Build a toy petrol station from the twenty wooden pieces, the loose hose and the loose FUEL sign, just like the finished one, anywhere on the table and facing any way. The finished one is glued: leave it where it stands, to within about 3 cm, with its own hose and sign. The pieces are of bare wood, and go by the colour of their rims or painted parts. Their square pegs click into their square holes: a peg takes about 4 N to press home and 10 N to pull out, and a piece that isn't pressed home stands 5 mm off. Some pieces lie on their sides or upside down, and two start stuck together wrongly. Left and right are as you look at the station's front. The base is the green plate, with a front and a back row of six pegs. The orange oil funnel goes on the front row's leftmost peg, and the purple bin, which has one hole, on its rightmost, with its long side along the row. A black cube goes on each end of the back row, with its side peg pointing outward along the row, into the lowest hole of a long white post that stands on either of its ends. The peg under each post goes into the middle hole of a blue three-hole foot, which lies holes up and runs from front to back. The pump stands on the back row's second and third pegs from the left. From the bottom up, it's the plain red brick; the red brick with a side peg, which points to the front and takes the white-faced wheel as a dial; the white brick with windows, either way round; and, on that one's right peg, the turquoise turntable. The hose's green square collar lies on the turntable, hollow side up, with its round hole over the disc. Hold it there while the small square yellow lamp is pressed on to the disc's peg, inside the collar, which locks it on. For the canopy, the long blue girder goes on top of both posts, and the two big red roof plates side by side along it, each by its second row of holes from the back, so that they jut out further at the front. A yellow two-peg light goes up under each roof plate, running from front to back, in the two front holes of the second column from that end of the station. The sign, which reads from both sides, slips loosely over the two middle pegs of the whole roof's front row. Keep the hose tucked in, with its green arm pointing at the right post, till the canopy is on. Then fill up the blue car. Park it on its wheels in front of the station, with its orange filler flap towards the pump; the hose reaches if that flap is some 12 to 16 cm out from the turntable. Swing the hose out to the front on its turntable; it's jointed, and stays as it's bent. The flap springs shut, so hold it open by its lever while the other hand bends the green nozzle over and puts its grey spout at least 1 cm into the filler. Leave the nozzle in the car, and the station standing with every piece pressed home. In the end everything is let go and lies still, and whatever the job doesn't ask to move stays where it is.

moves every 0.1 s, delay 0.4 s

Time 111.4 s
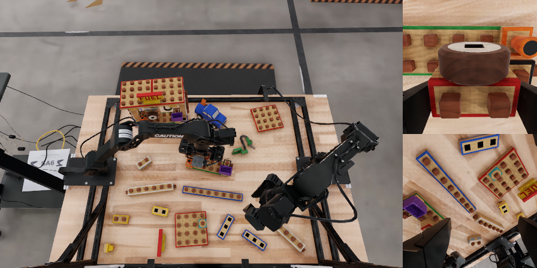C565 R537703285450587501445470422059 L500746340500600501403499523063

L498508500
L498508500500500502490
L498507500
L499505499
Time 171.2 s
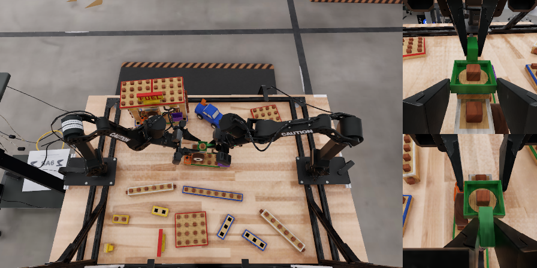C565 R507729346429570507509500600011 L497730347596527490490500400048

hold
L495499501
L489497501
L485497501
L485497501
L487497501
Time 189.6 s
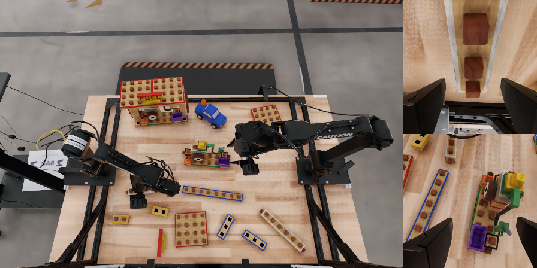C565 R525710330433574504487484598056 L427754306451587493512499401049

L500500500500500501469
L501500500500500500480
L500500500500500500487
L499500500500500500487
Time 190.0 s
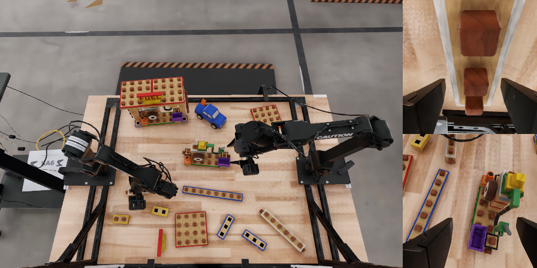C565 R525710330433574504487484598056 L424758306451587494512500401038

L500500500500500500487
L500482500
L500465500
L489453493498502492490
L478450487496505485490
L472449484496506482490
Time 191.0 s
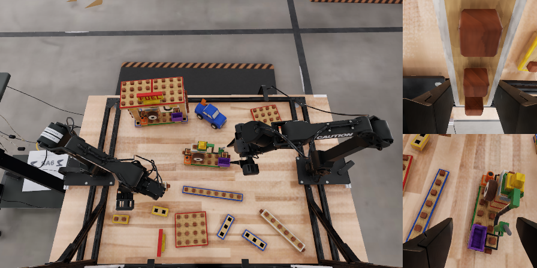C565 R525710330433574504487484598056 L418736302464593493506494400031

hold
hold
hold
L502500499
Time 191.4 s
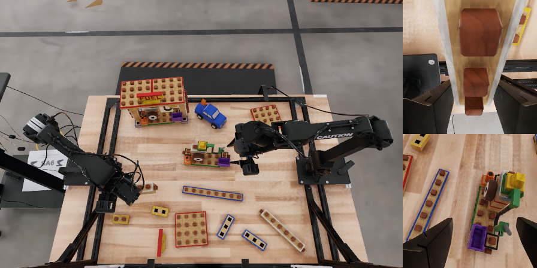C565 R525710330433574504487484598056 L413729299473596492503492400031

L507502496498501498490
L514504492497502496490
L522506487496503494490
L530508484495503492490
L537509481493504490490
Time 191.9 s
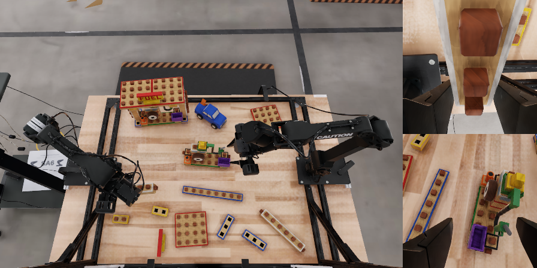C565 R525710330433574504487484598056 L414729299473596492503492400031

L543510479493504488490
L548511477492505486490
L553512476492505485490
L557512475492505484490
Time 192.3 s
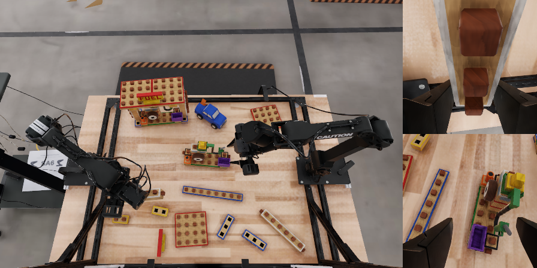C565 R525710330433574504487484598056 L425732293483597485497485401031

L560511475493506482490
L563511476493506481490
L565510478493506480490
L565509479494506480490
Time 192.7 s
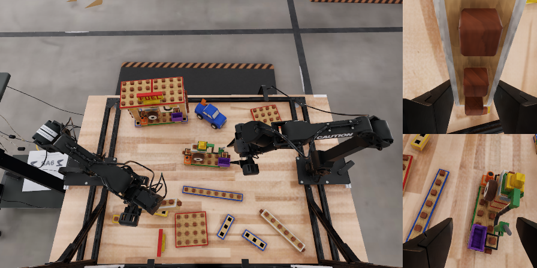C565 R525710330433574504487484598056 L446737284501597476487476404031

L563508481495505479490
L562507485496505479490
L560506487496505479490
L557505489497504479490
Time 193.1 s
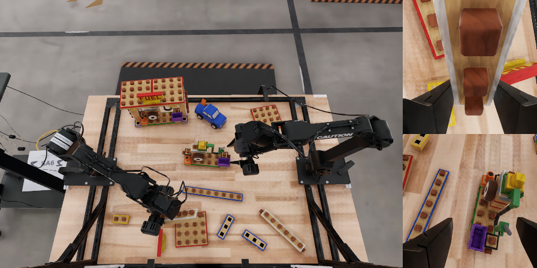C565 R525710330433574504487484598056 L471742275524591466472473408031

L552504492498503479490
L549502495499503480490
L543502496499503482490
L539501499499502483490
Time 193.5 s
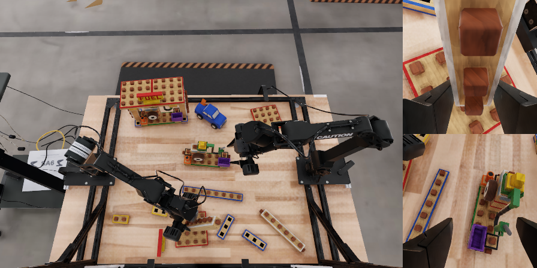C565 R525710330433574504487484598056 L495746270546579459459478412031

L534501500500501484490
L529501501500501486490
L523500501500501488490
L517500502500500490490
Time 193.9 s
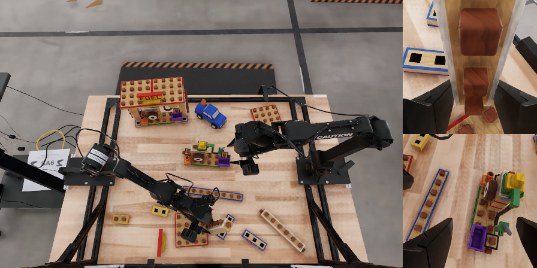C565 R525710330433574504487484598056 L511748269561566456452488413031

L512499501500500493490
L507499500500500496490
L504499500
hold
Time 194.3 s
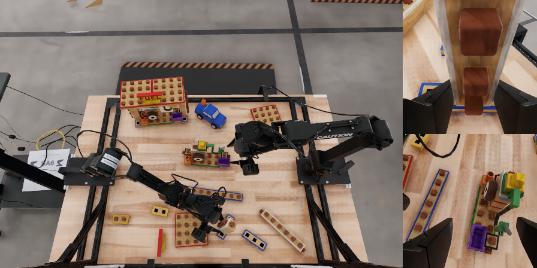C565 R525710330433574504487484598056 L522749270572553455449497414031

hold
hold
hold
hold
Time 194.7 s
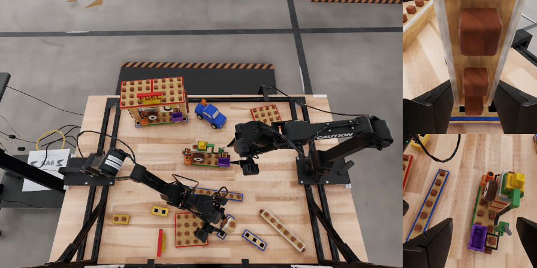C565 R525710330433574504487484598056 L524749269574550455449499414031

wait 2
L499502503
L498505508500499499490
L498507506
L499506502
L500505500
L500506500
L500507500
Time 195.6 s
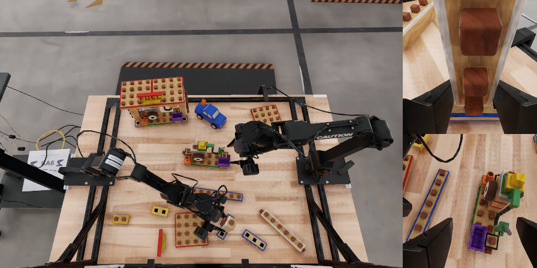C565 R525710330433574504487484598056 L523750272575549456450500414031

L500507500
L499509500
L498510500500500501490
L498510501
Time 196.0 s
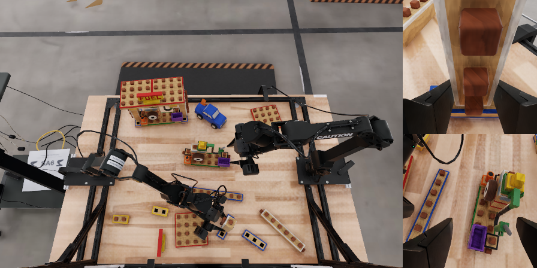C565 R525710330433574504487484598056 L523752271575549456449500414031

L498510501501500502490
L497510501
L497511501
L497509501
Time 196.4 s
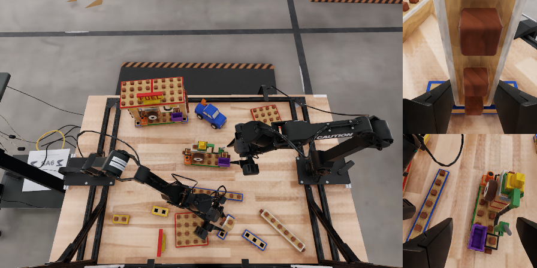C565 R525710330433574504487484598056 L523754271575549456449500414031

L497509502501500503490
L496511502501500503490
L496511501501500503490
L496510501
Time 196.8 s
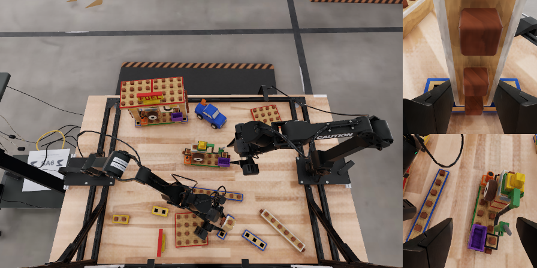C565 R525710330433574504487484598056 L523755271575549456449500414031

L497509501
L500499501500500500490
L503491499499500498490
L502495499
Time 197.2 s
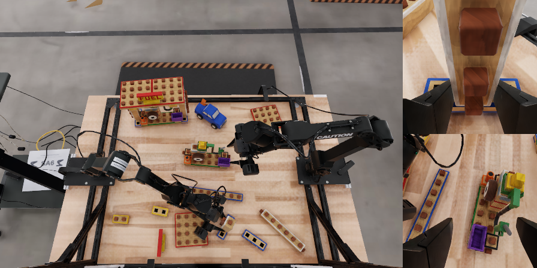C565 R525710330433574504487484598056 L523755271575549456449500414031

hold
hold
hold
hold
hold
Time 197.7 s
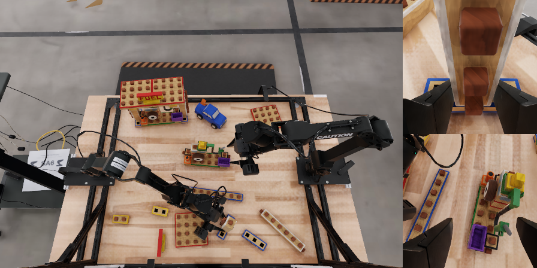C565 R525710330433574504487484598056 L523755271575549456449500414031

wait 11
L498498503
L494494513500498501490
L488487525500496501490
L482482537500494502490
L473480545500494502490
L464481551499493503490
L456483553499492503490
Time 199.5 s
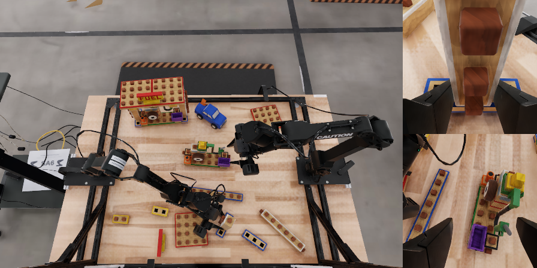C565 R525710330433574504487484598056 L522754274575550457451500413031

L449487553499491504490
L443492550499491504490
L441498545499491503490
L441504539499491503490
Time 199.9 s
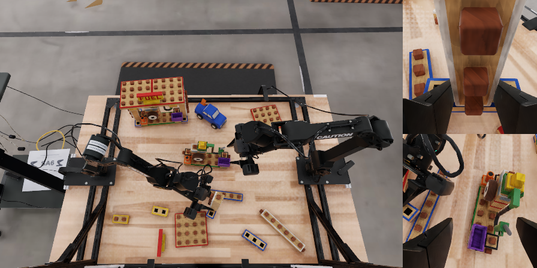C565 R525710330433574504487484598056 L507745295578553465461498408031

L444508532499491503490
L450511526499492503490
L458512519499494502490
L469510513499496501490
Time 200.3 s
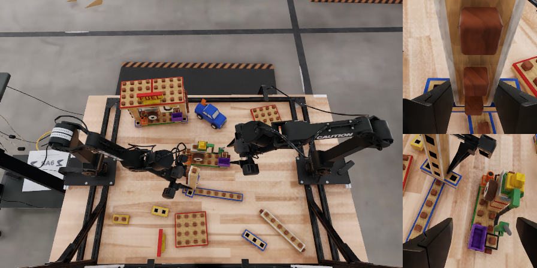C565 R525710330433574504487484598056 L487742312579555474472495404031

L482507507
L493503503
hold
hold
